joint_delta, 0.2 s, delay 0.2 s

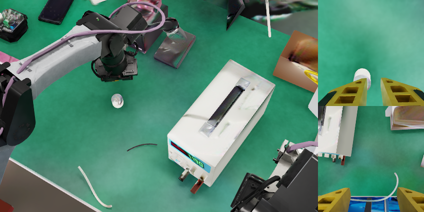R joints -12 77 98 -82 -6 -11, 283 -277 312, 49 0 -87, 0 -100 0, 52. L joints -10 131 116 -64 -5 -43, 486 159 84, 21 6 -98, 54 -84 7, 15. Camera 45 -201 947, 42 23 -88, 49 -87 0

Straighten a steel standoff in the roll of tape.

R500500500500500500499 L524587590378576434499
